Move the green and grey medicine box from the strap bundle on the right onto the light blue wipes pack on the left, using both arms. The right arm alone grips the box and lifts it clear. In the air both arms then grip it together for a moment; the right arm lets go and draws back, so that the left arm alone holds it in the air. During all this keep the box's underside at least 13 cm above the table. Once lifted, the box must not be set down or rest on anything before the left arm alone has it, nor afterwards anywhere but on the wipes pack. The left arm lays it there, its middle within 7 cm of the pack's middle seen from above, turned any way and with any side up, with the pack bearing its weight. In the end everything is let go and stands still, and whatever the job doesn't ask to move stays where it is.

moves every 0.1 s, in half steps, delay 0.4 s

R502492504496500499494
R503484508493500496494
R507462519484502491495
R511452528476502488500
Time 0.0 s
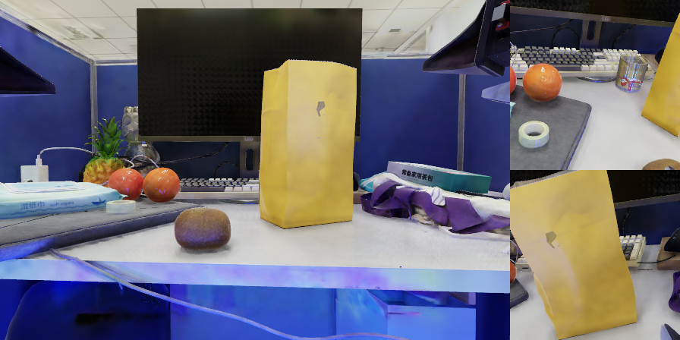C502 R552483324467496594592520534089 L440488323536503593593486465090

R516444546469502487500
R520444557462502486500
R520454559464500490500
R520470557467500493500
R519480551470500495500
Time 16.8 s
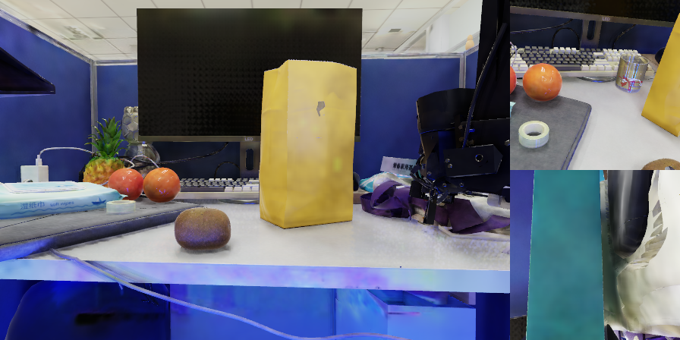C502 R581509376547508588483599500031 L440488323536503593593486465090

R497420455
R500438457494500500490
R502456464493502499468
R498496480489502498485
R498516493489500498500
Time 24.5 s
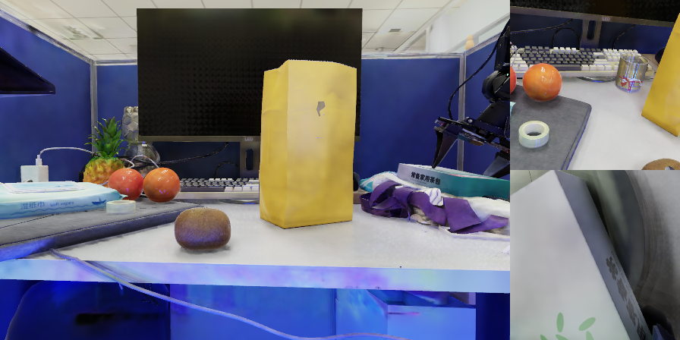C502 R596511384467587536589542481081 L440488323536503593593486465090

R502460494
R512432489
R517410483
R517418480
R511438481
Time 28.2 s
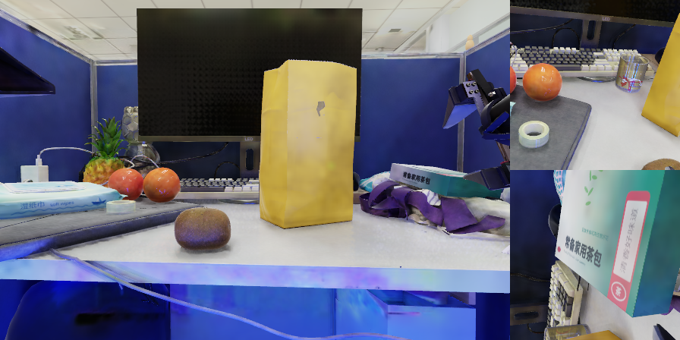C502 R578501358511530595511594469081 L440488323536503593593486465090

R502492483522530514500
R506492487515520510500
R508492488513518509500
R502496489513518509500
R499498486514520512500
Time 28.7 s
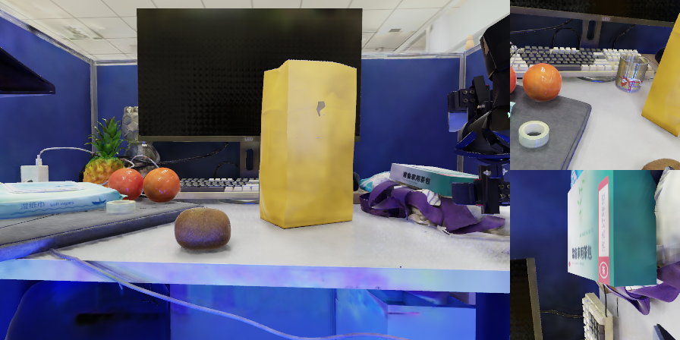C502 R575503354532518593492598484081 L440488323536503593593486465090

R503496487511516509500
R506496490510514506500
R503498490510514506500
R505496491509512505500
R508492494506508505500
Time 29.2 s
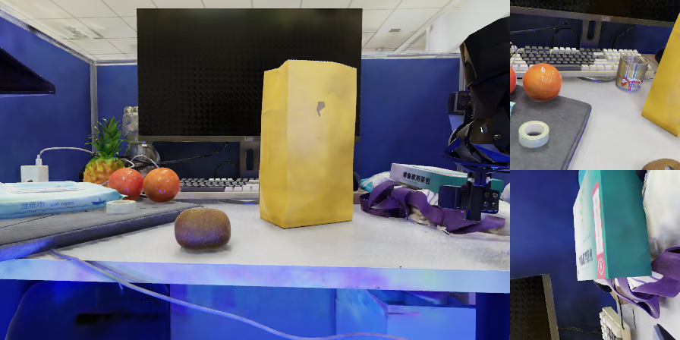C502 R574503352540514591486599491081 L440488323536503593593486465090

R507494495505506504500
R505496497
R505498497
R507498495
R504496495
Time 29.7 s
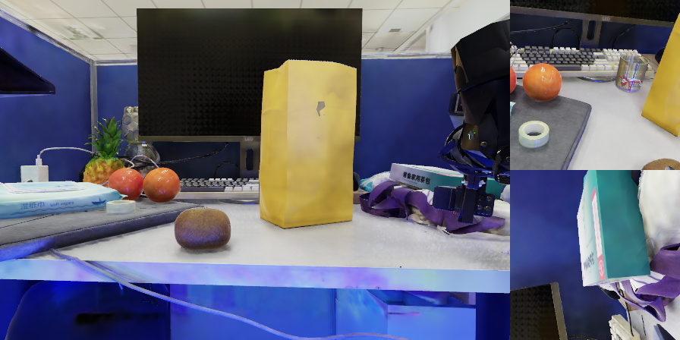C502 R574503352544512589483598495081 L440488323536503593593486465090

R503498497
hold
hold
hold
hold
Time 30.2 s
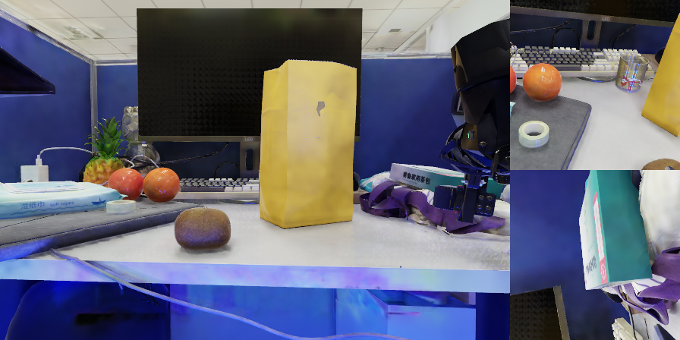C502 R574503351545512588483598496081 L440488323536503593593486465090

R502504507
R507510514
R513518527
R516524540
R518522544503498500500
R516516540
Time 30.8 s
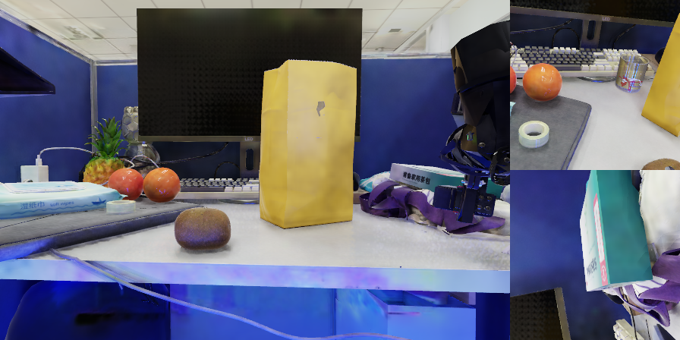C502 R576504353546512588483598496081 L440488323536503593593486465090

R508508528
R506504524
R509504523
R507504519
R507504516
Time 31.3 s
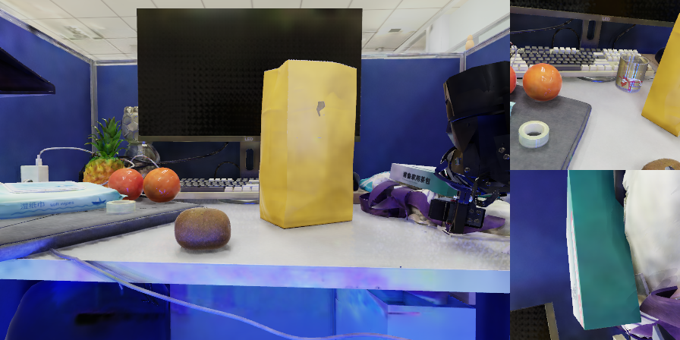C502 R579509361547511588482598498081 L440488323536503593593486465090

R504504517
R505506515
R504506514
R504506514
R504506514
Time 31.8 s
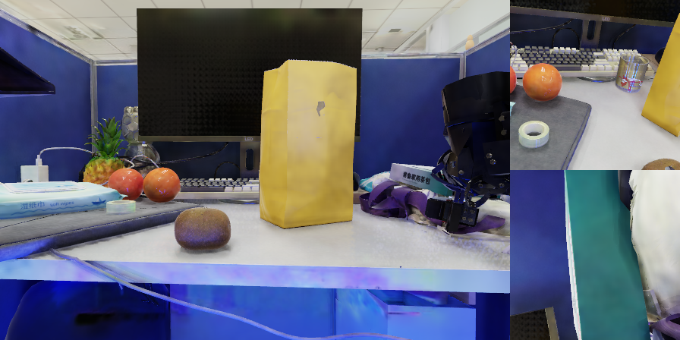C502 R582509365547510588481598499081 L440488323536503593593486465090

R502506507496498499460
R500506503496498499460
R499502502498498499460
R499496504501498498460
R499494504503500500465
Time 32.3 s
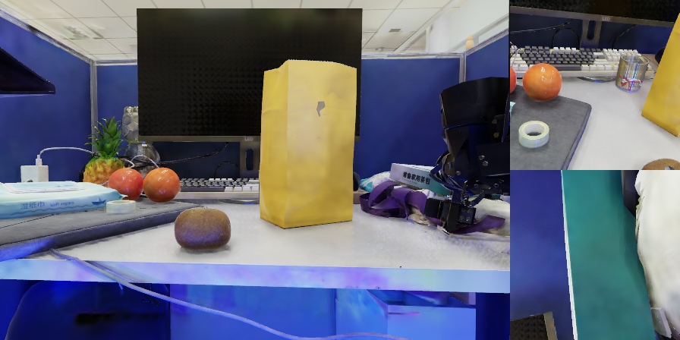C502 R583510367547511588482598497057 L440488323536503593593486465090

R500494503503500500470
R500494503503500500470
R499494502503500500470
R499494502
R499496502
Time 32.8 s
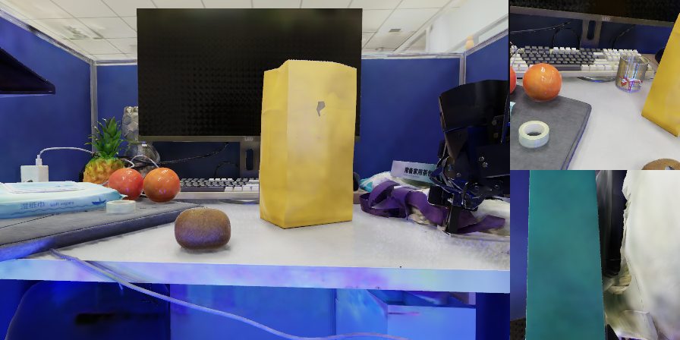C502 R583511367546512588482598496031 L440488323536503593593486465090

hold
hold
hold
hold
hold
R501484498
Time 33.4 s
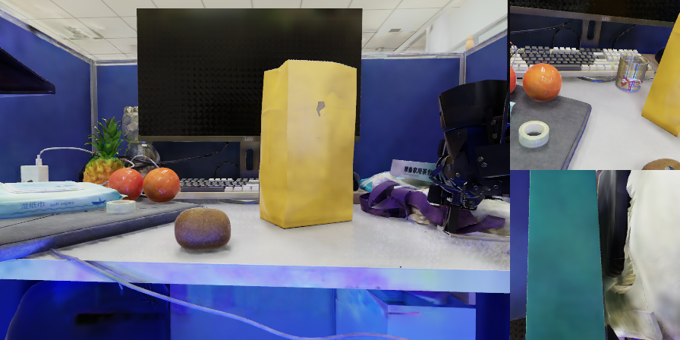C502 R583510367546511588482598497031 L440488323536503593593486465090

R501470496
R501446490
R499434483
R499424467
R499424452493500499490
R501442456493502499490
R500462466493502499490
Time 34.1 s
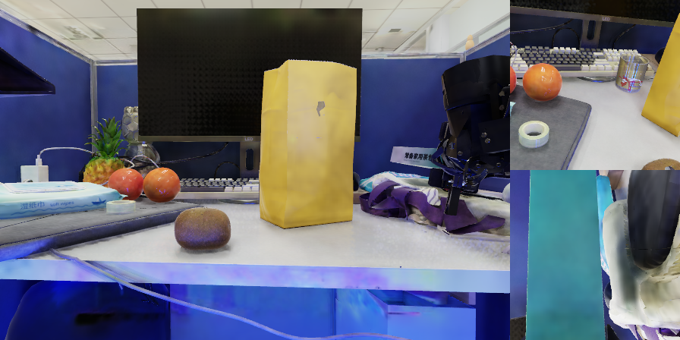C502 R582497365546509588481598500031 L440488323536503593593486465090

R500490482491500498490
R502502491493500499490
R503508497
R501504498
hold
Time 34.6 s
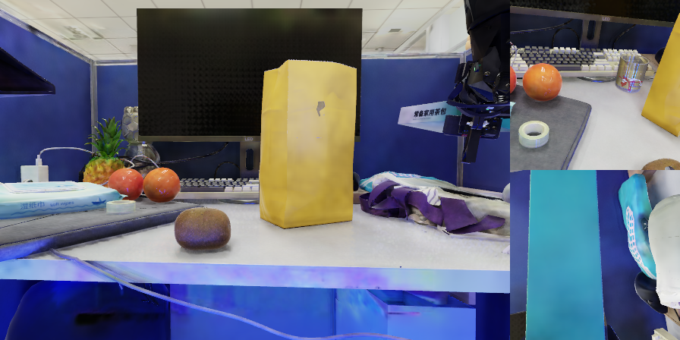C502 R582484358546510588482598498031 L440488323536503593593486465090

hold
hold
hold
hold
hold
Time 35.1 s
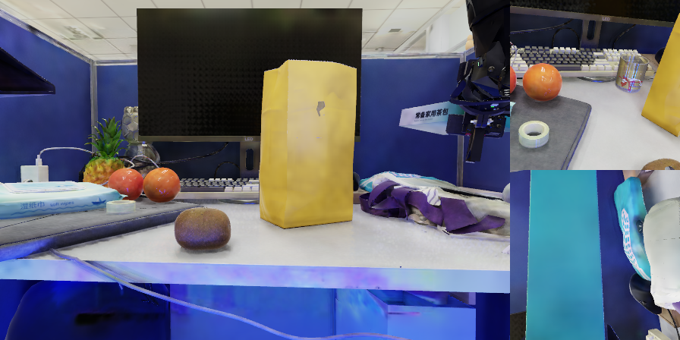C502 R582485358546512588482598496031 L440488323536503593593486465090

R494498492503496500490 L503498500498502496486
R487496481501492498490 L506498500497504492486
R472488462503482497490 L515492497493508484487
R461486448501474496490 L521486497493512478494
R470494464498480496490 L514486499496508483500
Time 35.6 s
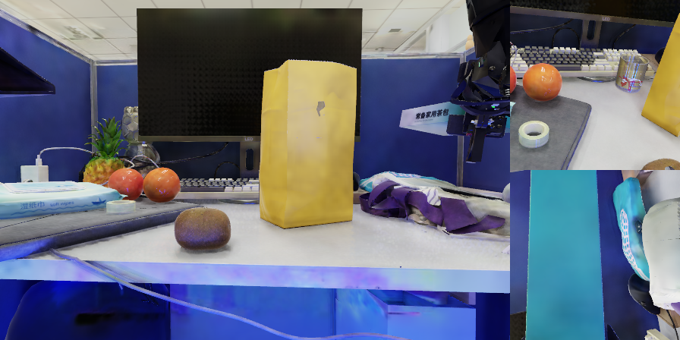C502 R582485357546512588482598496031 L440488323536504593592485465084

R470498464497480495490 L515486497494510482500
R462496449498474493490 L518484497493512478500
R458492445500472494490 L521482494492514475500
R456494444498470493490 L520482496491512474500
R454498442497470492490 L520482496490512475500
